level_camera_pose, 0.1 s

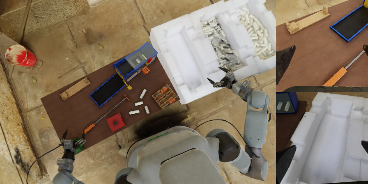R 477 1119 225, -54 58 61, 74 -1 67, 101. L -374 1118 -127, 1 57 82, 100 0 -1, 101. Camera 1493, 0 100 9, 100 0 0
R619780306446558561574499567101 L406779218501557582600500499101

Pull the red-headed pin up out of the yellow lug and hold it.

R618780306445558560572496569101 L409779220502558581600500498101
